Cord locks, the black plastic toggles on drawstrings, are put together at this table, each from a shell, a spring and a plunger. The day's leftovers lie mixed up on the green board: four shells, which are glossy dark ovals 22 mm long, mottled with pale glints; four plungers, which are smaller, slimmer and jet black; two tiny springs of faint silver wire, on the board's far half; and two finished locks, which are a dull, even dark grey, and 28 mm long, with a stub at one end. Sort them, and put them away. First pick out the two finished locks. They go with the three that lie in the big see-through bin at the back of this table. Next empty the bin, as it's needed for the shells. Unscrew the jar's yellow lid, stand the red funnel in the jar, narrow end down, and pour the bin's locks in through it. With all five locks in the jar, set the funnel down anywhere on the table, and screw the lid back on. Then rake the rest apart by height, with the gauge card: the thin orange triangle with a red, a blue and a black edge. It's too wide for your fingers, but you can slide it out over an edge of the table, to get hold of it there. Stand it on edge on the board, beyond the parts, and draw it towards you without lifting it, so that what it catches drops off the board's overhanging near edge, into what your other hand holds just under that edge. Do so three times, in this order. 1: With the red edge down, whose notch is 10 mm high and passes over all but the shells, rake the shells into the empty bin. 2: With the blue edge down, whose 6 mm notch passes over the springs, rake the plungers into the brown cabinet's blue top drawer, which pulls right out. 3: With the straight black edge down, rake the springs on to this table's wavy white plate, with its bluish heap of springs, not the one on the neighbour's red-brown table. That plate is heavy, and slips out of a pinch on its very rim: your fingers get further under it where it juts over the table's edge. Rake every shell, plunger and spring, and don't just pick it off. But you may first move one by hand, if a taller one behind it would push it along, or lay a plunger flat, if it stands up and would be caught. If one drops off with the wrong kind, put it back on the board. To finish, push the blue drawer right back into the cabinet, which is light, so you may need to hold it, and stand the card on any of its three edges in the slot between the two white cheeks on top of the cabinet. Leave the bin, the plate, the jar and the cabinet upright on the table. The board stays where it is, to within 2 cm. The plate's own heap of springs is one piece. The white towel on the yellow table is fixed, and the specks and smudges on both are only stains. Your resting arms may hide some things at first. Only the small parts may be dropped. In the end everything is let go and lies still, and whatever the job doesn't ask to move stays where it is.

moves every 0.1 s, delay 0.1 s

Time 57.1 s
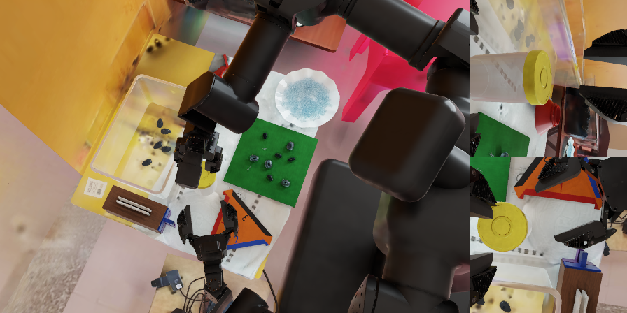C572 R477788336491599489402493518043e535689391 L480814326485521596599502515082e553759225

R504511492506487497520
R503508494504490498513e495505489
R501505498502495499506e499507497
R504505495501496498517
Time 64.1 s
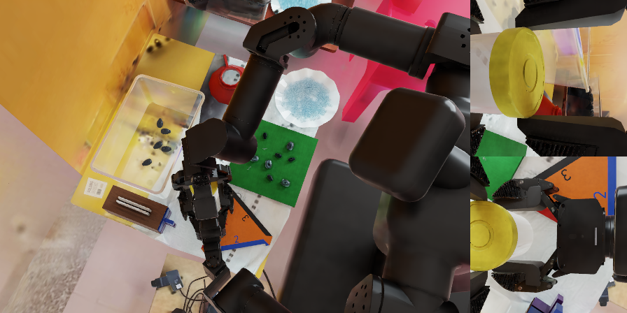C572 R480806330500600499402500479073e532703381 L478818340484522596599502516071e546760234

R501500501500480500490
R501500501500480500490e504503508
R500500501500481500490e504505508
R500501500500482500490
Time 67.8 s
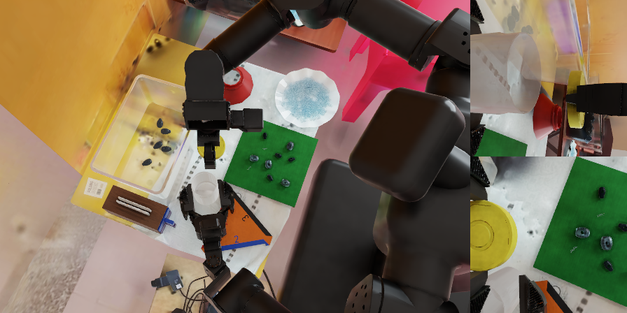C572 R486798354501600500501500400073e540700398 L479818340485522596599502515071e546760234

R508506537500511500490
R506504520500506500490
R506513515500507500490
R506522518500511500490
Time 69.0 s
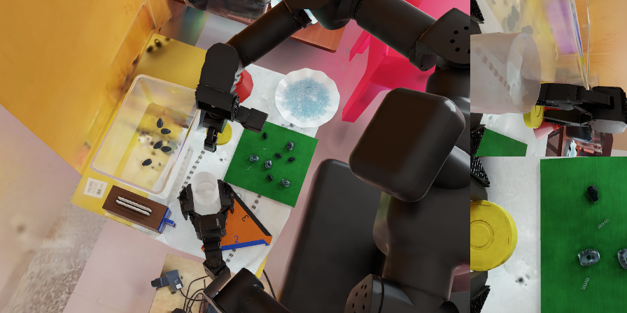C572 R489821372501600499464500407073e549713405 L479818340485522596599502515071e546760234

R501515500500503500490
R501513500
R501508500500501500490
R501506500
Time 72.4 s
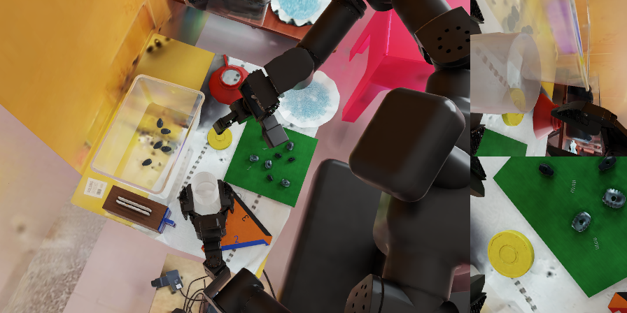C572 R499813376471596503417476450082e580719423 L479818340485522596599502515071e546760234

R510492500497516508500
R510493502497516508500
R510494502495516508500
R509495504493516509500
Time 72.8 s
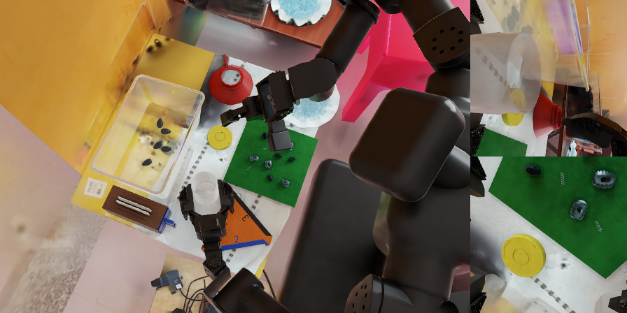C572 R503810377461592507411464472082e586722423 L479818340485522596599502515071e546760234

R508496507493515509500
R508497509491514508500
R506497510490513508500
R505496512490513509500
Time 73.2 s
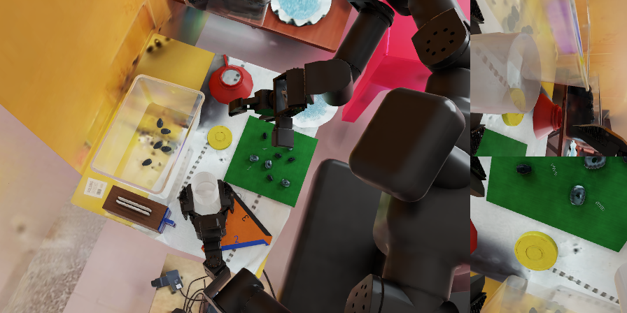C572 R506809381451587506413451496082e595724424 L479818340485522596599502515071e546760234

R504496511490513510500
R505496512490514509500
R505496512490514509500
R503496513490513510500
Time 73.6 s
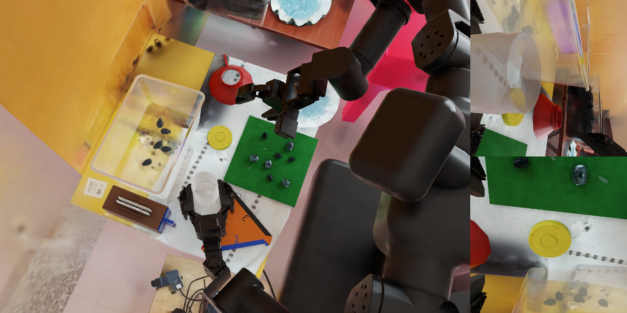C572 R508808385440580504422441521082e605723425 L479818340485522596599502515071e546760234

R504496513490513509500
R504496514491513509500e524497498
R503496513491513510500e522497498
R505498513490513509500
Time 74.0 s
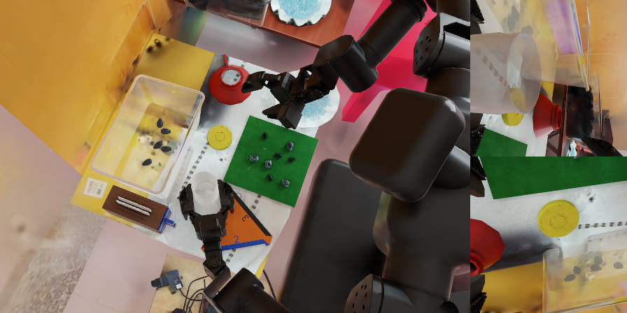C572 R509806390430572505437436544082e614721425 L479818340485522596599502515071e546760234

R504497515490513509500
R504497515490513510500
R505498515490513509500
R506499515490513509500
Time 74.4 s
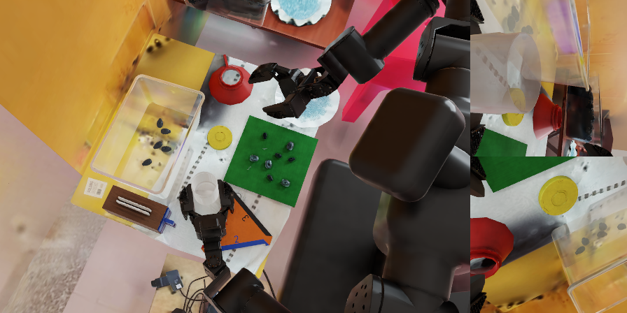C572 R511805395422562509457437564082e620718425 L479818340485522596599502515071e546760234

R504498515491514509500
R505499515490514509500
R504498514490513510500
R505501514490512509500
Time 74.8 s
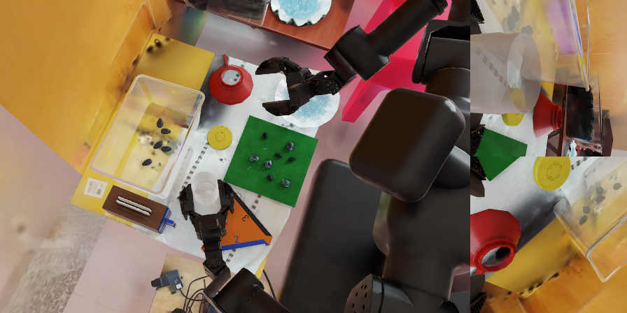C572 R513803401417553517480443580082e624717424 L479818340485522596599502515071e546760234

R503502513489512509500
R500504513488511510500
R498506512487509511500e514519485
R498508513487509511500e514523482
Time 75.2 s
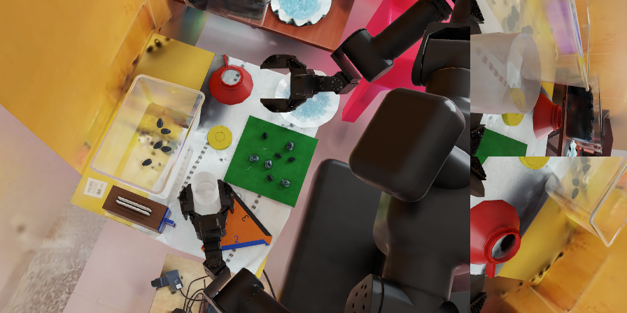C572 R513804405413544521500456590082e628720421 L479818340485522596599502515071e546760234

R497508514487508511500
R496509513487507511500
R496509514487507512500
R496509514487507512500
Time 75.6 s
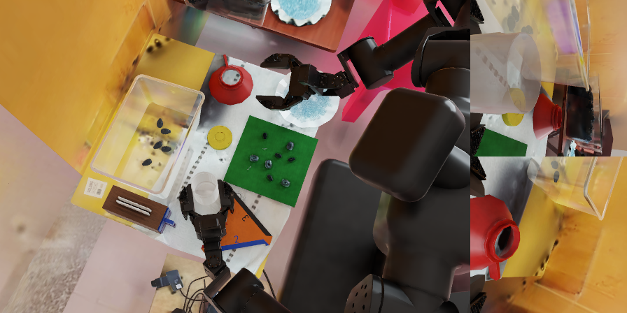C572 R512807409408533523515477596082e632730413 L479818340485522596599502515071e546760234

R495508515487507512500
R492507513491505508500
R491508510496503504500
R490504507498501503500
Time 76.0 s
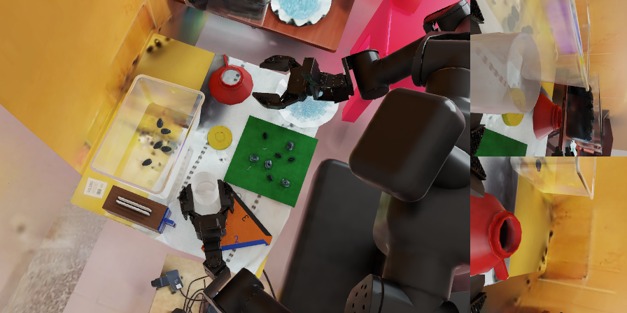C572 R510811413406525525524494597082e632739405 L479818340485522596599502515071e546760234

R492504505498501502500
R493504505498501502500
R493504504498501502500
R494504504498501502500
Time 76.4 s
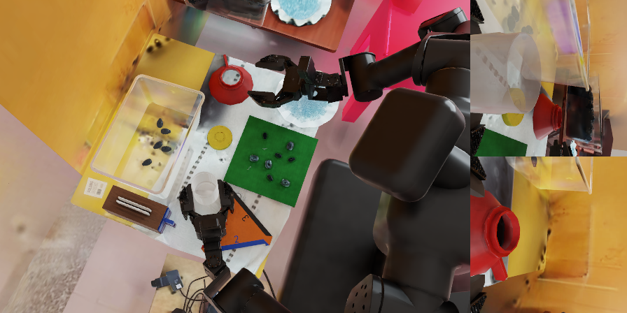C572 R507813415406523525525498597082e630743402 L479818340485522596599502515071e546760234

R494503503498501502500
R496502502
R497500501
R498499501
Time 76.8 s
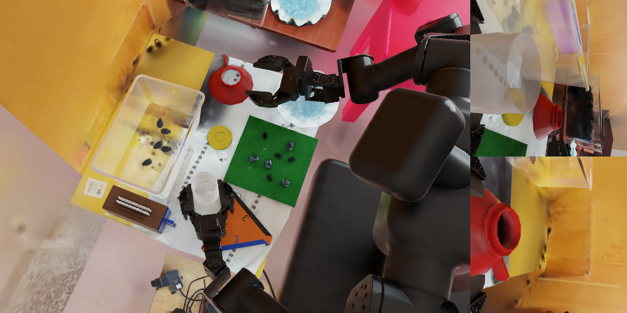C572 R505814415406522525526500597082e628745401 L479818340485522596599502515071e546760234

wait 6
R490501499500502500500
R480502497500503500500
R484501497
R488502502
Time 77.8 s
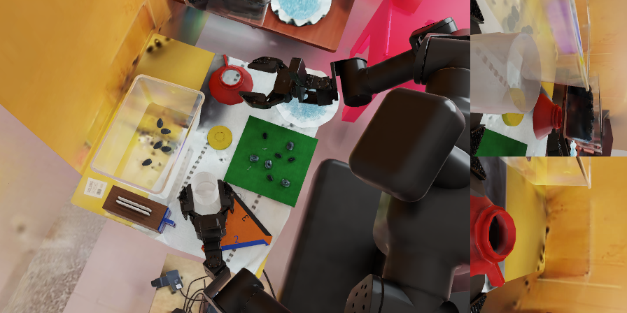C572 R500814415406522528528501596082e625747399 L479818340485522596599502515071e546760234

R487504504
R490502502
R492502503
R492504503
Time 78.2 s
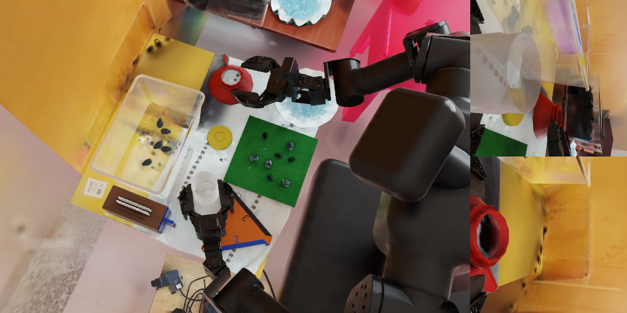C572 R496815416406522528529500596082e622749398 L479818340485522596599502515071e546760234

R491503503
R495502502
R496502502
R494503501
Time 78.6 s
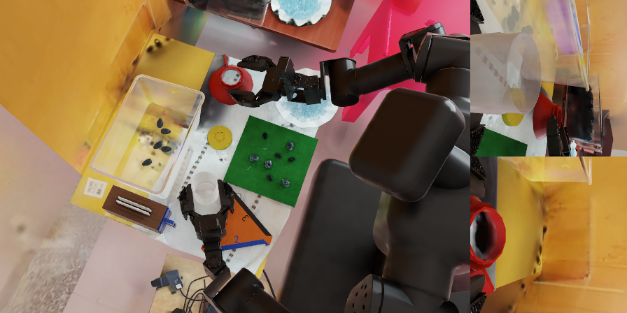C572 R493816417406522528529500596082e619751397 L479818340485522596599502515071e546760234

R493502502
R493502502
R495502502
R498502501500501500460
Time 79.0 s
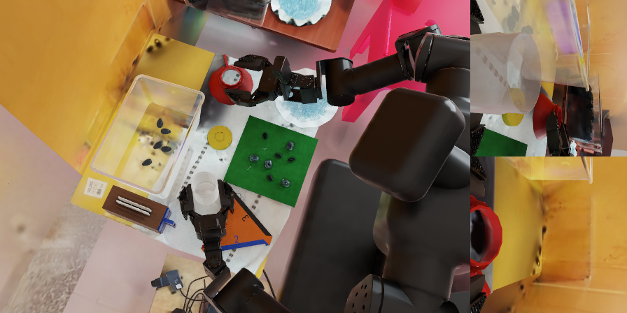C572 R490816417406522528529500596082e617751397 L479818340485522596599502515071e546760234

R500502500500501500460
R500501500500500500460
R500500500500500500460
R500500500500500500460
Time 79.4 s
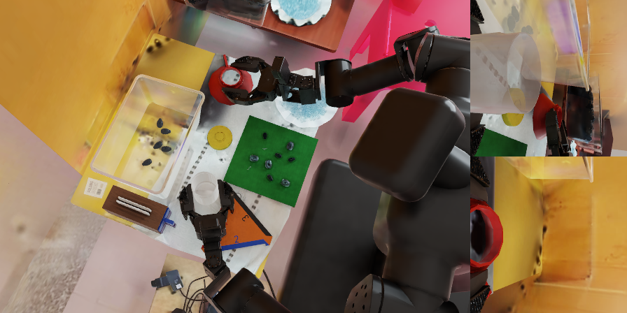C572 R490817417407522528529500596073e617752397 L479818340485522596599502515071e546760234

R500500500500500500460
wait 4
R503486497501499496490 L500496500
R506472494503498492490 L500492500
R505465491504496493490 L499490500
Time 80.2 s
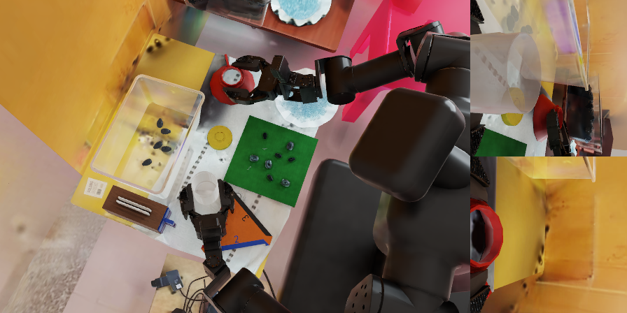C572 R491814417408526529529498596073e619749400 L479817340485522596599502515071e546760234

R502472484508494495490 L499488499
R501480482514492496490 L499486499
R501484480516491496490 L499485499
R502486481516491496490 L500485500
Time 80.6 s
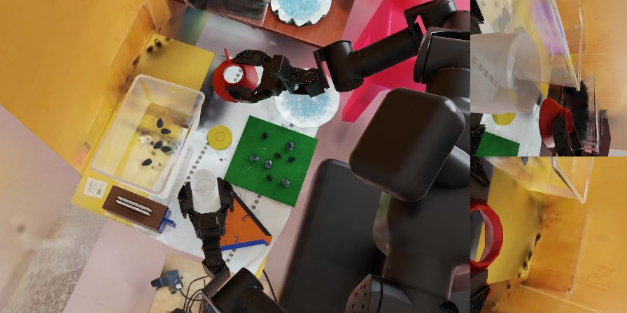C572 R492804412408529525520481596073e623739410 L479812340485522596599502515071e547759230

R500484482517491497490 L500485500
R500484482517491497490 L500485500
R500484482516491496490 L500485499
R500484482516491496490 L500485499
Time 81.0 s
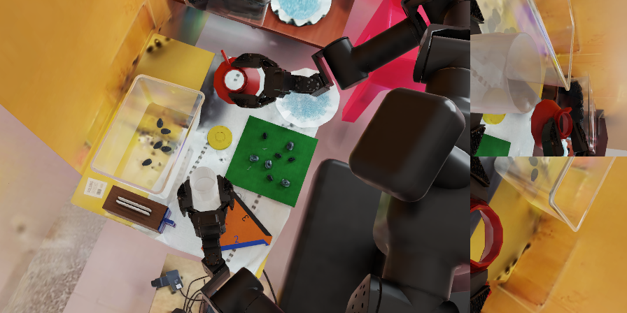C572 R493799405406529520506457590073e622734414 L479806340485522596599502515071e547758226

R500483482517491497490e500492506 L500485500
R501484482517492497490e500493505 L499485500
R501485482516492497490 L499491500
R500484482516491497490 L499497499
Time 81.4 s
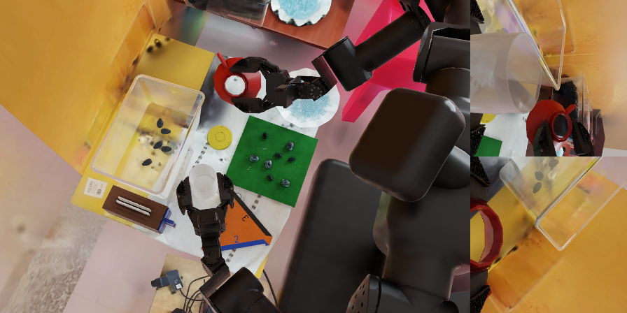C572 R493793398406529516493436576073e622730418 L479801340485522596599502515071e548757223

R500484482516491497490
R501484482517491497490
R501485481517492497490
R500485481516492497490
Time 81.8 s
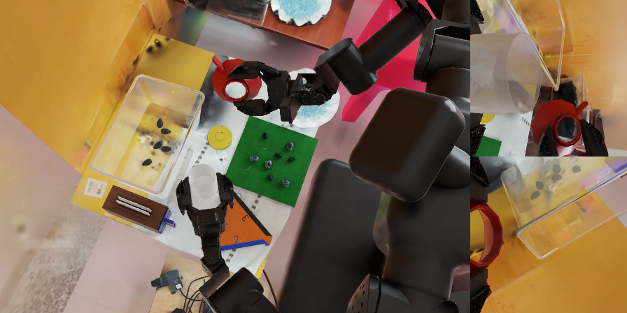C572 R494787391405531512481420556073e619727420 L479801340485522596599502515071e548757223

R499486480516492497490
R499486482517492498490
R499488480516492499490
R498490480516492499490
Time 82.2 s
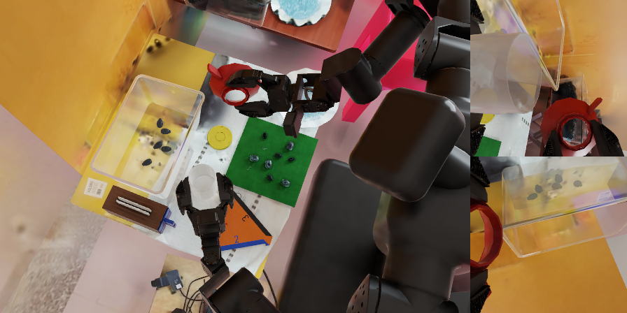C572 R494782384405531508473409532073e616727421 L479800340485522596599502515071e548757223

R498491480517492499490
R498492480517493499490
R497494480517493499490
R497495480517493500490
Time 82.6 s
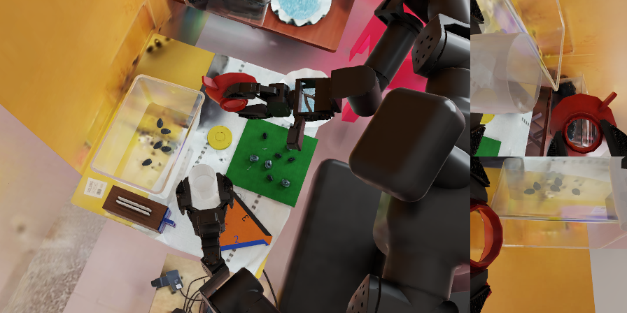C572 R493778376405530506470405504073e610730420 L479800340485522596599502515071e548757223

R496496482517493501490e487510494
R496498481517493501490
R495499482518494501490
R494499482518494502490
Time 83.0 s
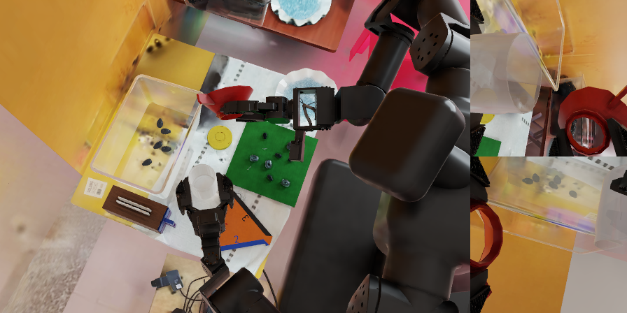C572 R491776368404528504472407476073e604734418 L479800340485522596599502515071e548757223

R493499482517493503490
R493500482517493503490
R492500482518494504490
R491501482518494504490
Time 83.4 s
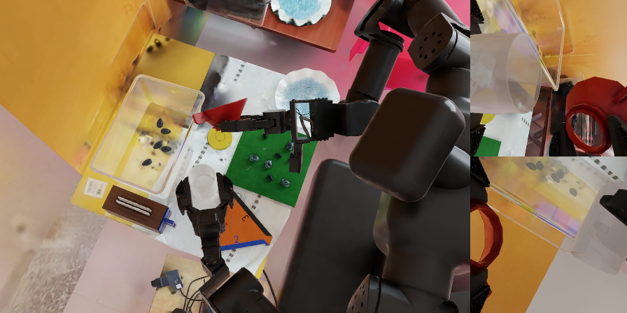C572 R488775360403522501480415451073e598737415 L479800340485522596599502515071e548757223

R491502483517493504490
R490501483517493504490
R490501483518494504490
R490500482518494505490e493506494
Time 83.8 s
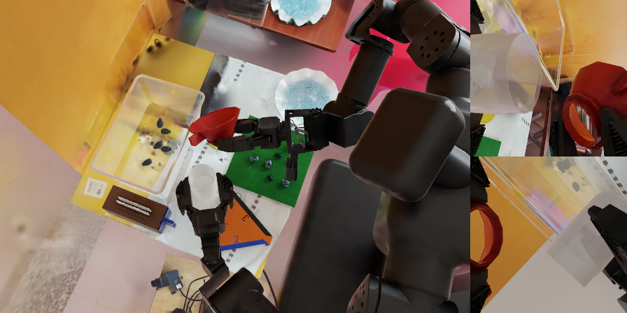C572 R485775352402517496491430429073e594739413 L479800340485522596599502515071e548757223

R491500482517494505490e494505494
R490500484517494505490
R490499483517494505490
R490499483517494505490
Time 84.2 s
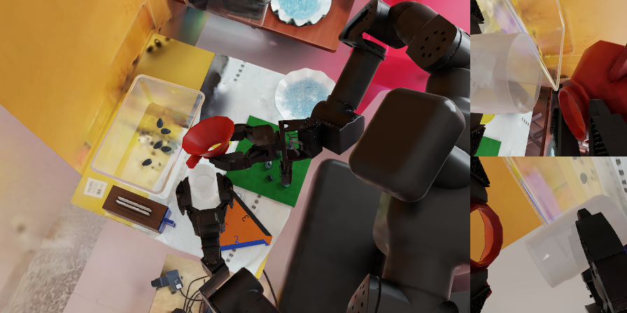C572 R481775344401511490503450413073e590740411 L479800340485522596599502515071e548757223

R490500481517493504490
R490500482518493504490
R491498484516494505490
R493499486513495504490
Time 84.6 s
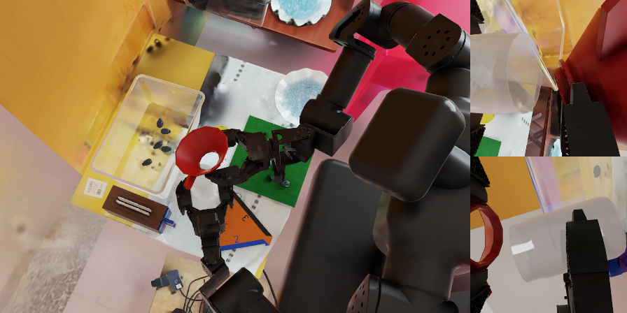C572 R477776336402509483514474405073e584739410 L479800340485522596599502515071e548757223

R494500489511496503490
R496498494506498502490
R497498495504499502490
R497499493505498502490e499502498
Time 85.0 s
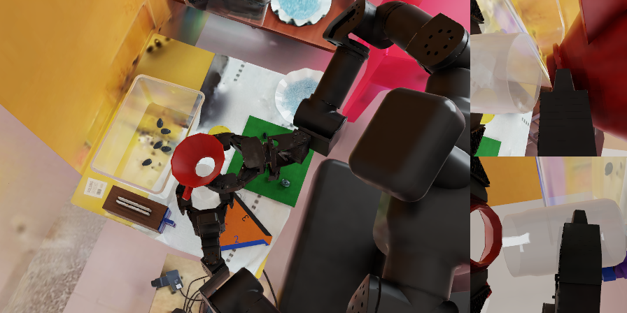C572 R475776333402507479519487403073e581739410 L479800340485522596599502515071e548757223

R497499493506497502490
R496498495506498502490
R496498493506498502490
R497498494505498502490
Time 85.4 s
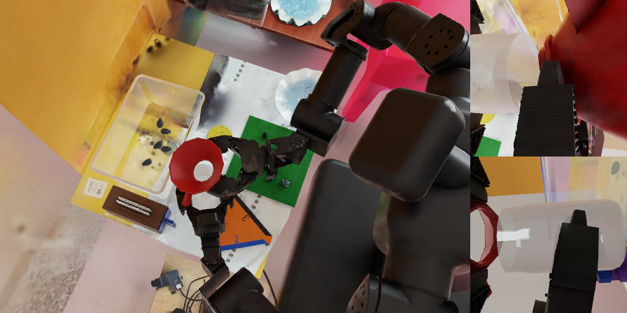C572 R474776330403507477523496403073e580739409 L479800340485522596599502515071e548757223

R499499497503499501490
hold
R500498499
R500498499
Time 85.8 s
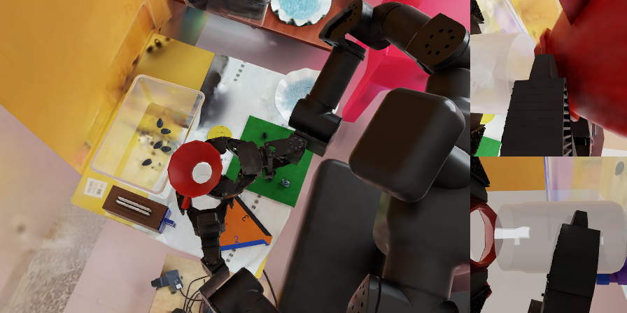C572 R474776329403507476524500403073e579739409 L479800340485522596599502515071e548757223

R500498499
R500498499
R500498499
R500498499
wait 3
R500506500499500501490
R500510499
R501513500
R502511500500500501490
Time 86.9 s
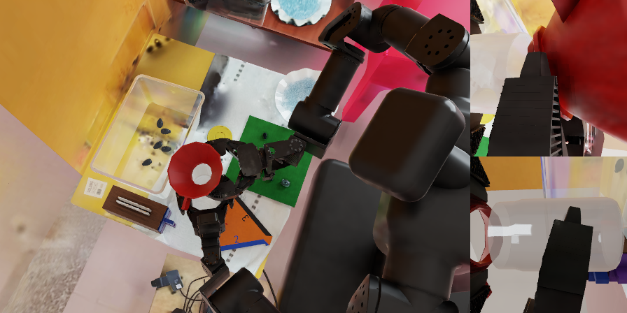C572 R474778328403506476524499403073e579740407 L479800340485522596599502515071e548757223

R502510500500500502490
R501509500
R499505500500500501490
R498501499499499502490
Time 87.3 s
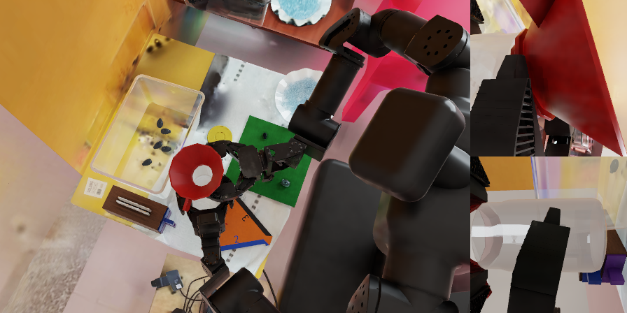C572 R474780328403503476524500403073e579742405 L479800340485522596599502515071e548757223

R497502500499500502490
R496502501499501502490
R498502500499500505490
R500502501498500508490 L502499501
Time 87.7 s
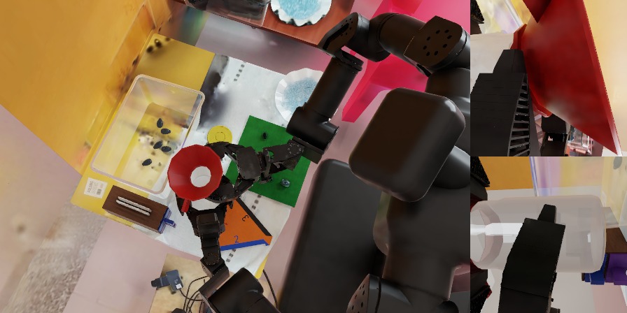C572 R473781328403499476524499403073e578744403 L478800340484522596599502516071e548757223

R500503502498500509490 L502500501
R500504501498500509490 L502500501
R500504502499500505490
R500504502 L502500501
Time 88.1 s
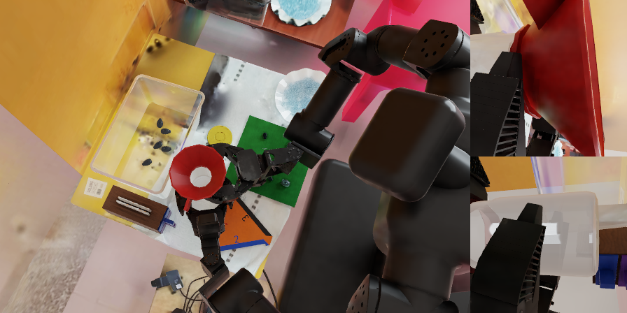C572 R473781328404486475525499403073e578748397 L478800340484522596599502516071e548757222

R500502501 L502500501
L502500501
L502500501
L502500501
L502500501
L501499501
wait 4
R499500501500501499514
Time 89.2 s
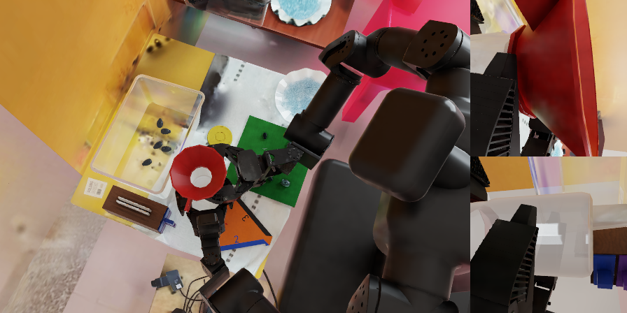C572 R473781328404486475525500403073e578749396 L478801340484522596599502516071e548757222

R499500501500501499510
R500500501500500500508
R500500501500500500505 L497501499
L497501499
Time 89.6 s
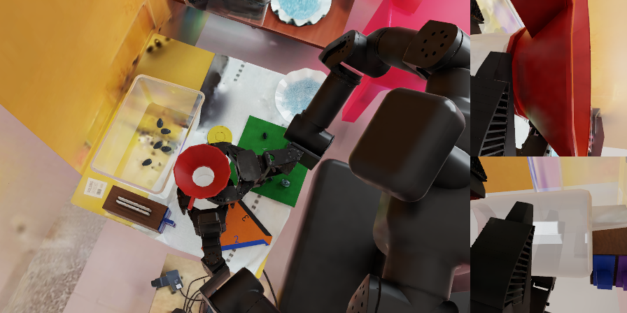C572 R473781328404486476524499403081e579749396 L479800340485522597599502515071e548757222

L497500499
L497500499
L497501499
R515500503500499499500 L497501499
R530501507500499497500 L497501499
R538504507501499495500 L497501498
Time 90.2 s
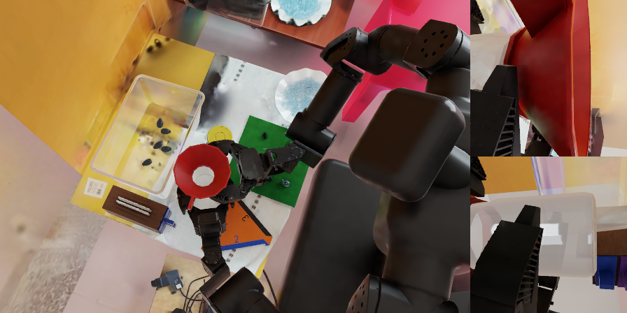C572 R476781330404487476524499403082e580748398 L479800341485522597599502515071e548757223

R527503502500499497500 L497501498
R526501503498499496500 L498500499
R532501506497499494500 L498500499
R538503508497499492500 L498500499
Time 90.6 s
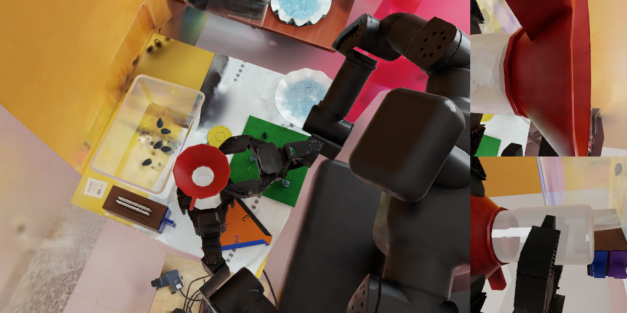C572 R488781333403492475525497403082e587745406 L479800340485522597599502515071e548757223

R524502503498499495500 L498500499
R512500503493499493500e515495508 L498500499
R509499505487500489500e515492510
R507497507485500487500
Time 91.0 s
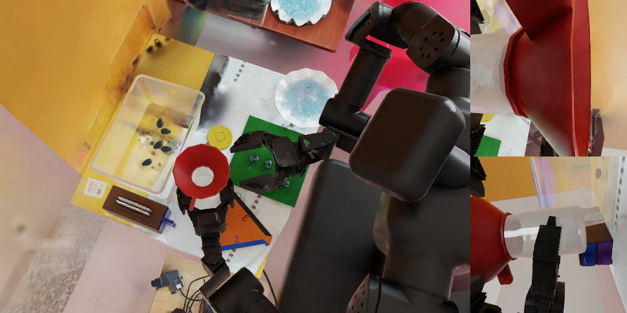C572 R496782336403501475525487404082e594741411 L479801340485522596599502515071e548757223

R504495504485499487500
R503494504486500488500 L500507499
R503494504486500488500 L500515499
R503495504485500488500 L501520500
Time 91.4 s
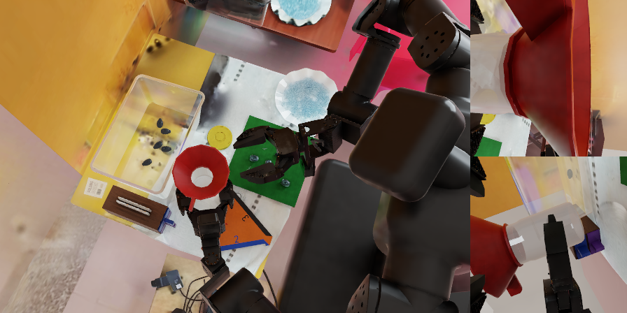C572 R497781339405515474519462409082e597735416 L478802340484522596599502516071e548757223

R502494504485500488500 L502519502
R502495503486499488500 L502518501
R501494504486499488500 L502519501
R501494505486500488500 L501519501
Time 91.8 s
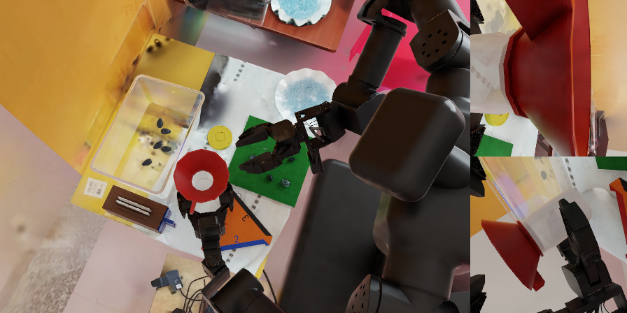C572 R498781341409528469509440420082e600729421 L478809340484522596599502516071e547759228

R500492505486500489500e510484509 L502518501
R500492505486500489500e510484509 L502513501
R500492506486501489500 L502510501
R500493505486500489500 L501508502
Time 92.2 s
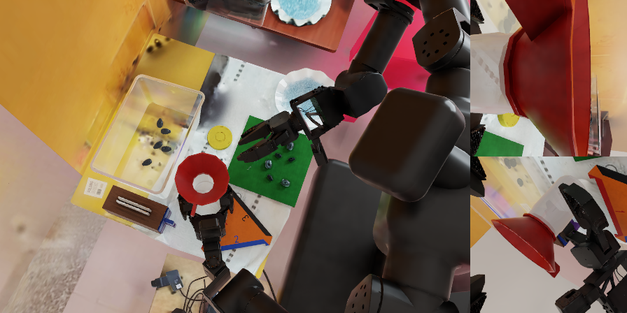C572 R498780344415537463495424435082e603721425 L478816340484522596599502516071e546759232

R500492506486500489500 L502508501
R499492507486500489500 L502505501
R498492506486500489500 L502502501
R496493507487501488500 L502500501
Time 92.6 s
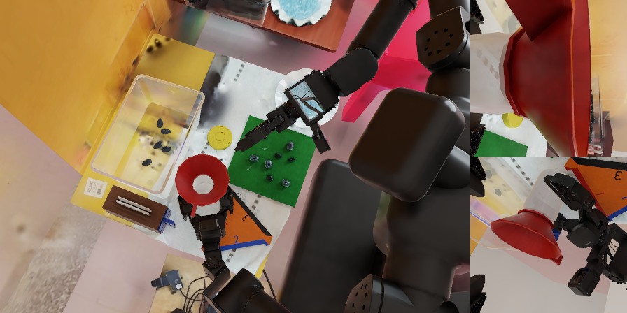C572 R499778346423544454479414453082e605714428 L478818340484522596599502516071e546760234

R495495508488502488500 L502501501
R492496509489503488492 L502501501
R490498510489504487492 L502501501
R486500510491505486493 L502501501
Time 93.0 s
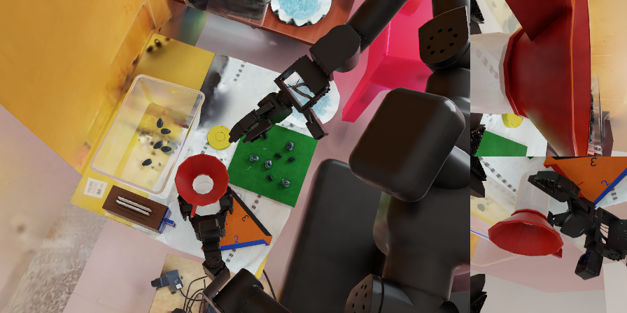C572 R498777348431550448460413471079e604710430 L478818340484522596599502516071e546760234

R484502510492506486500 L502501501
R481502508492506486493 L502500501
R480504509493507485494 L502500501
R479503509494507485489 L502501500
